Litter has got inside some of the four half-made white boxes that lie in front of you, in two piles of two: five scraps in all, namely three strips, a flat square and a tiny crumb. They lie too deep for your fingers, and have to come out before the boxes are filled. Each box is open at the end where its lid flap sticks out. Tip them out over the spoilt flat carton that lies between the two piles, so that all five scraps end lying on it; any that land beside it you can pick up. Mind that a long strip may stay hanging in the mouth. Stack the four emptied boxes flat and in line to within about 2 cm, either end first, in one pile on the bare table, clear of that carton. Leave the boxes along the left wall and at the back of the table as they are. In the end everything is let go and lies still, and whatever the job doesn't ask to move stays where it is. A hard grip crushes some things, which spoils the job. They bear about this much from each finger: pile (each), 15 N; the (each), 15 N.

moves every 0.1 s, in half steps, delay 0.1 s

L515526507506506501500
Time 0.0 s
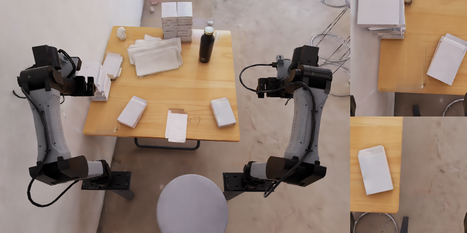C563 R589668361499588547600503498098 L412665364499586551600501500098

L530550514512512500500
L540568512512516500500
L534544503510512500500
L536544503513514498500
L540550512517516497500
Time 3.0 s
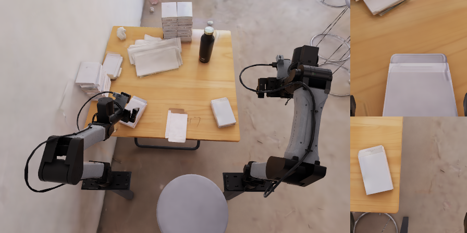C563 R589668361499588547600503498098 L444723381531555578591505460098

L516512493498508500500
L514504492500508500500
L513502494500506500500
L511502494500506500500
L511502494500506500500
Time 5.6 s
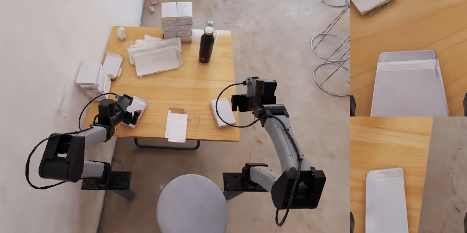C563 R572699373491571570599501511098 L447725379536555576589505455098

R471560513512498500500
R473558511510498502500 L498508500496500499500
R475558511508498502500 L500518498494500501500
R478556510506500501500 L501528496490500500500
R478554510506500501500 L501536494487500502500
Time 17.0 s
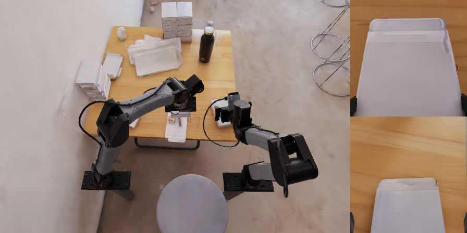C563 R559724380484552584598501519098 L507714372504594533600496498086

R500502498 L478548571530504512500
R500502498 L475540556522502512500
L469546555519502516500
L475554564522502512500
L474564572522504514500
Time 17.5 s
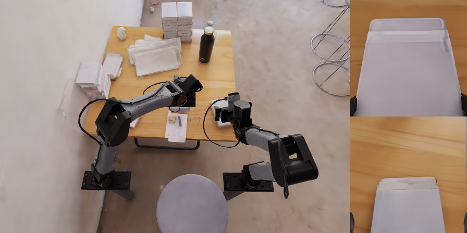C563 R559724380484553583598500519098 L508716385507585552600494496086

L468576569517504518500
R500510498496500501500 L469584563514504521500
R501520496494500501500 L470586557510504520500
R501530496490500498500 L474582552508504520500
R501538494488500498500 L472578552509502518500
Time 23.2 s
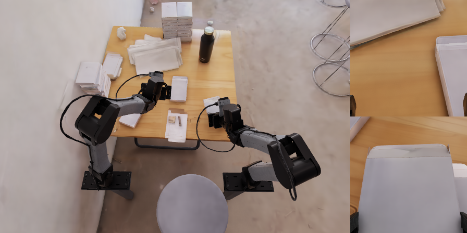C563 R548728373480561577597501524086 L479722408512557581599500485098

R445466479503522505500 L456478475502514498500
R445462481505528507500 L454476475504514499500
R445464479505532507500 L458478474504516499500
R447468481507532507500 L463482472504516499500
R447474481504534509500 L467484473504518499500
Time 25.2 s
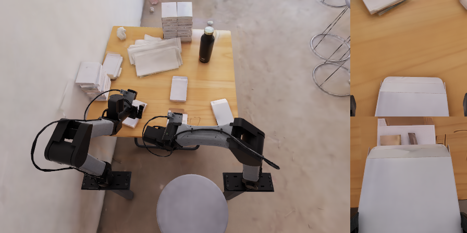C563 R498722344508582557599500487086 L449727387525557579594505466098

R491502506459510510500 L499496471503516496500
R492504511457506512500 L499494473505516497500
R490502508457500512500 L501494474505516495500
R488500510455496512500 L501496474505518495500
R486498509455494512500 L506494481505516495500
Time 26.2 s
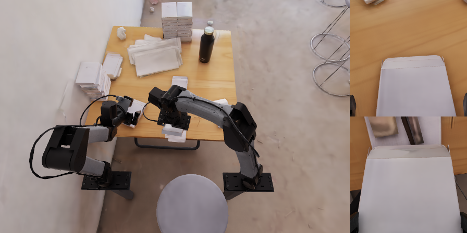C563 R498718349500600501597500477086 L445730380531556577591505459098

R487496502467492512500 L509490496503506496500
R489494494476492508500 L507494497
R489482486491492504500
R487474485504494503500
R489480492508496502500
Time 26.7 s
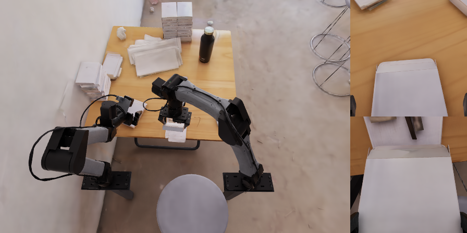C563 R499716349497599483598499480086 L447728380535554577590504457098

R491474492512498500500
R491466492518498501500
R493458495520500500500
R496456497522500500500
R500460502520502500500
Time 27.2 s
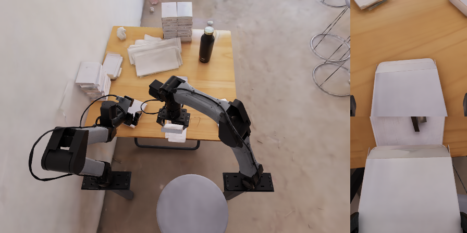C563 R497715346499599485598499482086 L447728380535554577590504456098

R501462504522502500500
R501462506522504500500
R501460504523504498500
R501464506521504498500
R500470508518502500500
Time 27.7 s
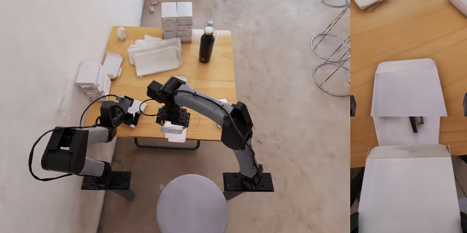C563 R497711345500600493598498482086 L447728380535554577590504456098

R500474508516502503500
R500476508514502503500
R499476506512502502500
R499480506512502502500
R497482506509502504500
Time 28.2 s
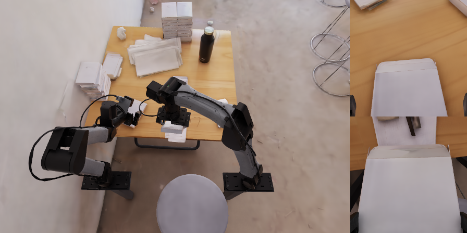C563 R498709346501600497598498481086 L447728380535554577590504456098

R497486504506500503500
R500494502
hold
hold
hold
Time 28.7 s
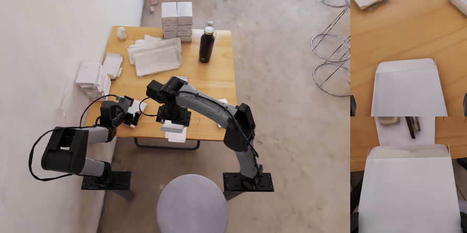C563 R498707346501600500598499481086 L447728380535554577590504457098

R501512529513498498500 L497498506498494500500
R503520560525498495500 L494498511498490498500
R511524561526496493500 L493498513498488498500
R523534568527496487500 L498498510498492498500
R530544575528496483500 L502496509498494498500
R533540570526496483500 L505496507
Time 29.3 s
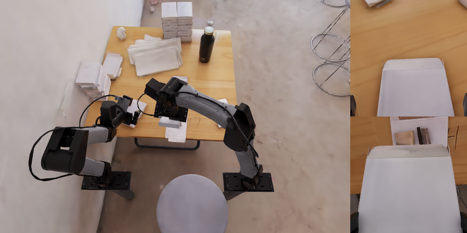C563 R495708356497599517598506482086 L445729381530555578592504461098

R535544572526496481500 L505496507
R534548576528494481500 L507496507
R534546566524496480500 L505496507
R540548567523496478500 L505496507
R536552574527496479500 L503498507
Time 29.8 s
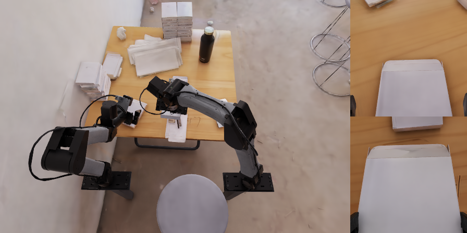C563 R496712371499593538598507484086 L446728381530554578592503462098

R536550556518496479500
R542556555517496477500
R536562566518496479500
R539566573519496477500
R543574574515498474500
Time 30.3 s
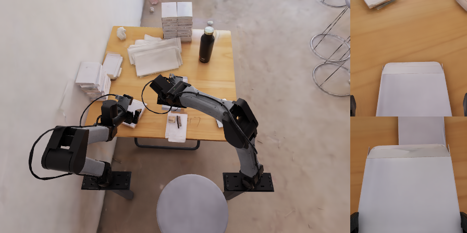C563 R496713384499584555599510487086 L446728382530554578592503462098

R542580565511496474500 L500510498496500501500
R541580559509496475500 L499520496494500501500
R541576553507496475500 L497528493491500502500
R537576550507496477500 L498530491489500502500
R536578546505496476500 L497528493491500502500
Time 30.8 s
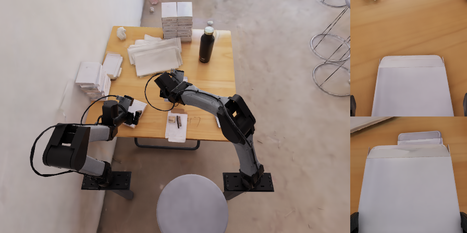C563 R499717400500572569599510489086 L446731381530558576592502462098

R537580542502498478500 L497528493491500502500
R535582531498498477500 L497526493492500500500
R532582523496498479500 L497522493494500501500
R531582516496498481500 L499518496
R529580516495498483500 L497516495496500501500
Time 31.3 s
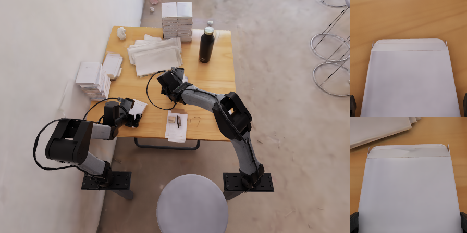C563 R500721409502566575599508491086 L446737379529563572592500462098

R532582514495500483500 L497512495
R533580510493500484500 L497510495
R531578506493500484500 L497510495496500501500
R529576506493500484500 L497508495
R529576506493500484500 L498504498
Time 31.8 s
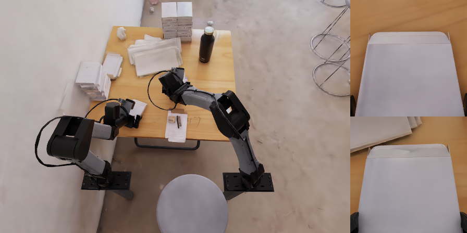C563 R500724413501563578599508492086 L445739379529565570592500462098

R529578506491500484500
R530576504491500484500
R529570499491502486500
R527564497491502486500
R527562495491502486500
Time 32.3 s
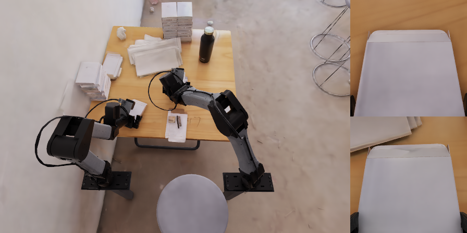C563 R501726415502562579600506492086 L445740378529566570592500462098

R525562495490502488500
R525562495490500488500
R524554494490500490500
R515532497493500493500
R504508499
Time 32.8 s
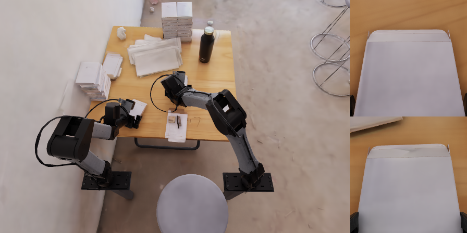C563 R504733414506564576600501492086 L445740378529566570592500462098

hold
hold
R498492500502500500514 L498500500502500500495
R496484499502500502513 L498500500500500500495
R495458503507500505507 L498500500500500500495
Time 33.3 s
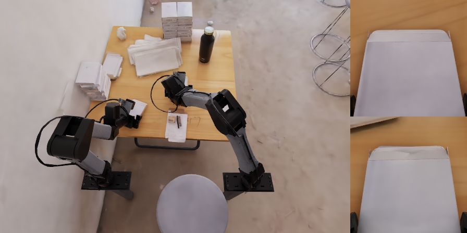C563 R504734415506565576600500492095 L445740379529566570592500462095

R493430505510500510500 L498500498500500500495
R493404505516500513500 L500500498500500500495
R491378506519500516500 L500500498500500500495
R491376506519500518500 L498500498500500500495
R493388505517500516500 L498502498500500500495
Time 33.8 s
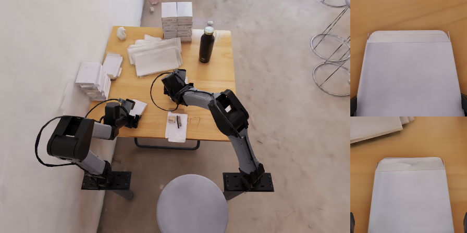C563 R504727415504562579600504492098 L445740379529566570592500462086

R522418492512498511500 L500500498500500500495
R552440482509496506500 L500502498500500500495
R565452478507494503500 L500500498500500500509
R570456477507492503500 L500486502504500499500
R567458472506488503500 L501472506511500498500
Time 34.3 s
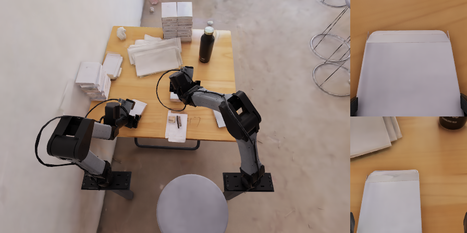C563 R512720413504558581599506491098 L445740379529565570592500462085

R554462474506486503500 L502464509513500498500
R545462478506486503500 L520448500515500497500
R541464479506486503500 L536436491513498496500
R543468476506486503500 L548428483511498494500
R528466483505488505500 L535446488509494496500
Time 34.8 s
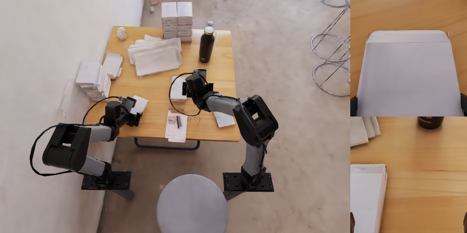C563 R528719407502557582600503495098 L450731378531560574592502460086

R528468483505488505500 L536460483503488496500
R530470481505488505500 L547472470496486497500
R539472477505488505500 L557464466499484496500
R537472477507486505500 L559460471499478494500
R532476474507486505500 L558462473499474494500
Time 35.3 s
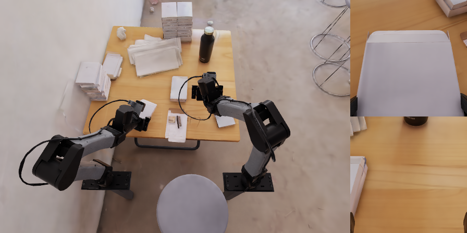C563 R538719403500558582600502498098 L461728369530563571591502460086

R528480473506484503500 L558464473499470494500
R526484472506484503500 L558466473500468492500
R523484474507484503500 L560466475500466492500
R521484474507484503500 L558474475500464492500
R516488472506484503500 L562474473498464491500
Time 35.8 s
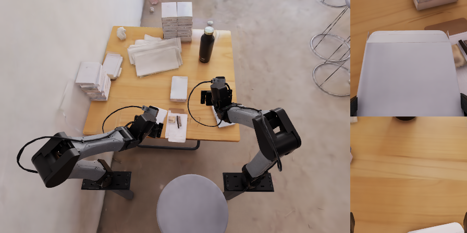C563 R548720397498557582600500502098 L475726359523569569594502467086

R511490474506484503500 L564474474498464489500
R507490473507484505500 L569472473499464485500
R507492473507484505500 L571472471499466485500
R507492473507486505500 L573474469494466487500
R507492475506486503500 L575476470494468487500
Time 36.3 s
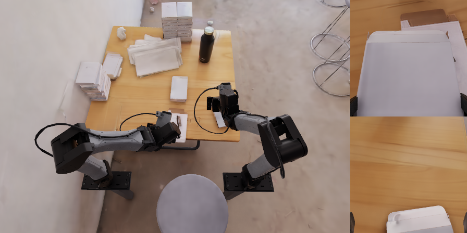C563 R553723391495556582600499507098 L489725350511574566598503481086

R503492476505486505500 L573478471486468487500
R500492478507486505500 L569480471478468488500
R498494477507486505500 L552482482469472490500
R498496477507486505500 L538488485461476490500
R498496477507486507500 L522494494455484491500
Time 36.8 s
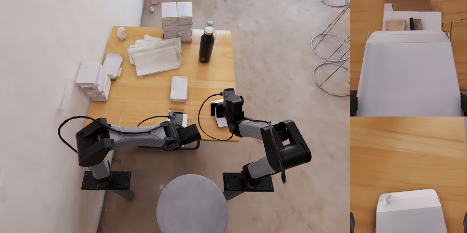C563 R557727385492556582599498511098 L500722344500583556600502496086

R498496477507486507500 L513498505453488493500
R498496477507484507500 L512498511450494494500
R496496477507484505500 L514496511450498494500
R492490486507486505500 L518494512448504494500
R487484493505488505500 L518492512449506492500
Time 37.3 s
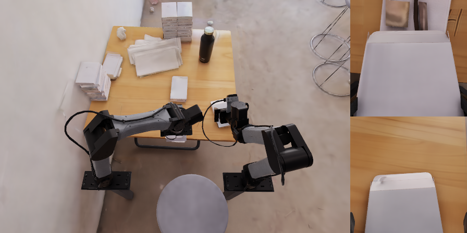C563 R560730380488556582599499515098 L500720346497596528600501505086

R485478501507490505500 L520492512449506492500
R485478501507492507500 L518490512449506492500
R487480502505494507500 L518492510451508490500
R487480502505494505500 L517492509453508491500
R489484502505496505500 L513490496463508493500
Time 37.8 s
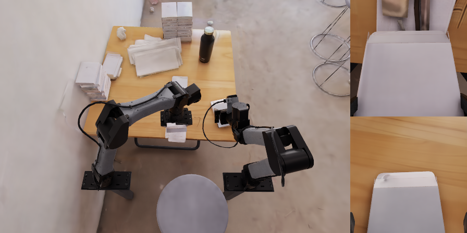C563 R559729380485555582598500518098 L501719350498600496600503505086

R494492501 L508488489471506494500
R496496501 L506476481487506495500
L507466483499504496500
L506472489
L506462491509502496500
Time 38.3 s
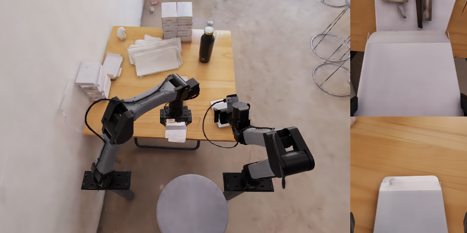C563 R558728380483553583598501520098 L500717349497598482600503502086

L506454489513502494500
L506448489515500495500
L504448491517500495500
L501456494515498497500
L499460496515498497500
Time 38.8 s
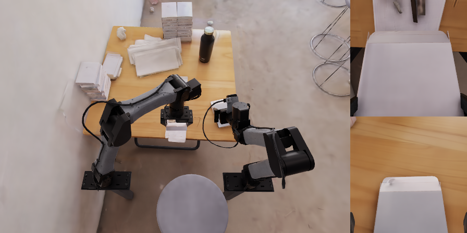C563 R558728380483553583598501520098 L501713347498599487600502500086

L496460497516496499500
L496458497518496500500
L496462497516496499500
L496468497513498498500
L496474499509498498500
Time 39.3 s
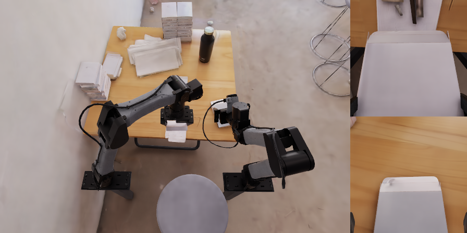C563 R558728380483553583598501520098 L501710347498600494600502501086

L496478497506498499500
L496478497504498499500
L498478498505498497500
L500480498505498497500
L500484498
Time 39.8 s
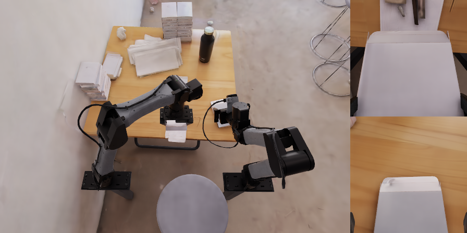C563 R558728380483553583598501520098 L501708347498600496600502502086

L500492500
hold
hold
hold
hold
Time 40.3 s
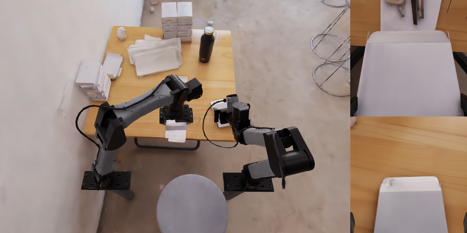C563 R558728380483553583598501520098 L501707347499600497600501502086

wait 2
R502500500 L502508531514502501500
R502498500500504500500 L507514560526504501500
L504516564526504501500
L496522571529504506500
R504500501 L492530582533504506500
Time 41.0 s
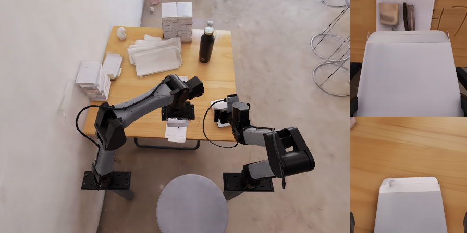C563 R559728380483553583598502519098 L504706353502600509600498501086

L486534573529504510500
L478542573528504514500
L482542580530506512500
L481540568526504513500
L476542569526504515500
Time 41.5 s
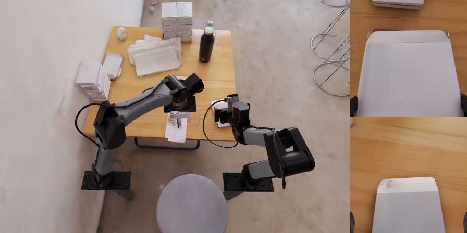C563 R559728380484553584598501518098 L506708367505595530600495499086

L481548578528504514500
L478546561522504514500
L474552562519504518500
L479556567521504516500
L481562578521504516500
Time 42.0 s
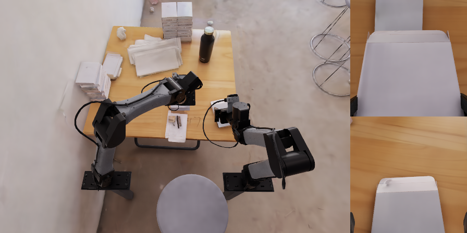C563 R559728380485553583598501517098 L507710382507586551600493497086

L475574577519504520500
R500510498498500500500 L474578570514504521500
R501522496494500499500 L473576564512504521500
R501532494490500498500 L476572559511504518500
R502542490486500497500 L477572557509504518500
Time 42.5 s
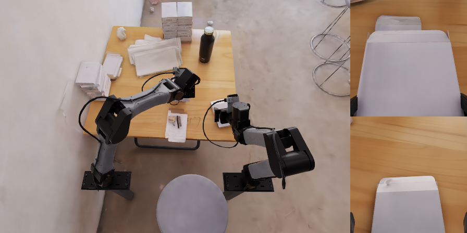C563 R559728380485554583598501518098 L508713398509575565600493495086

R502542490486500497500 L478576551507504518500
R502542490486500497500 L479578547505504517500
R502540490486500497500 L477578536503502517500
R502538490488500498500 L477580526501502516500
R502534492490500498500 L477580522499502516500
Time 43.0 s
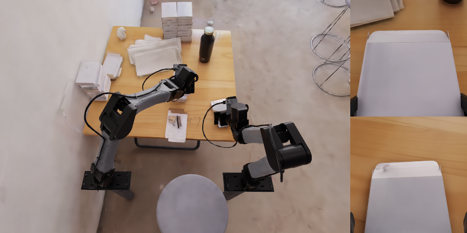C563 R560734379485559579598501517098 L508716408509568573600494493086

R502532492490500498500 L478580520497502516500
R502526492492500498500 L478580518497500516500
R501522494494500499500 L477576516497500514500
R501522494494500499500 L477574514495500513500
R501520494494498499500 L477572512495500513500
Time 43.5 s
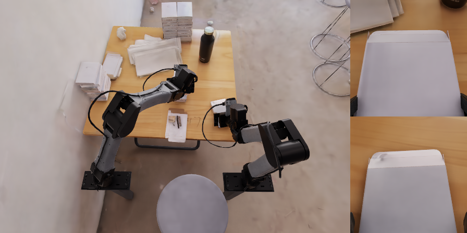C563 R560738378486563577598501517098 L508719412509565576600495492086

R501516496 L477572514495500513500
R501512496 L479572512495500513500
R501512496 L478570510495500513500
R501512496 L478564506495500513500
R501512496 L477558502494500511500
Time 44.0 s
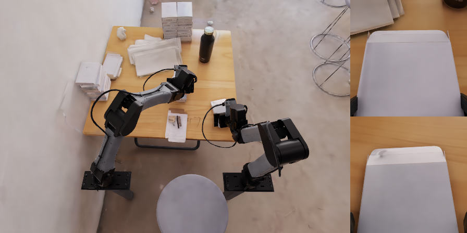C563 R560739377486564576598501517098 L508722415509563577600496491086

R500508498 L478558500494500511500
L478558500494500511500
L478558500492500511500
L480552498492500511500
L488534500495500507500
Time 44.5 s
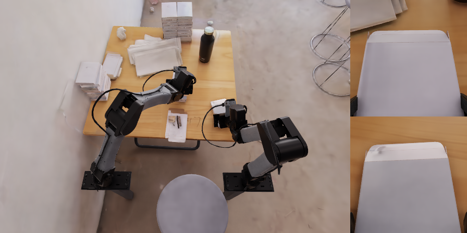C563 R560740377486564575598501518098 L506727415507565576600499491086

L496512499
hold
hold
hold
R500502498500502500495 L502490500502500498514
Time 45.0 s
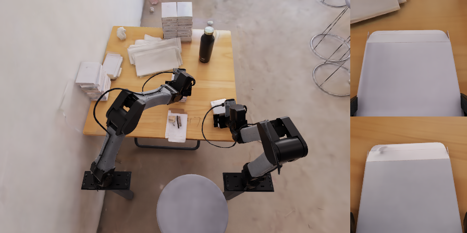C563 R560740377486564575598501518098 L505730415506566575600501491086

R500502498500502500495 L502484500503500496513
R502502498498502500495 L504456503507500493507
R503502496498502500495 L506428503510500490500
R502502498498502500495 L506402503515500487500
R502502498498502500495 L507376505520500483500
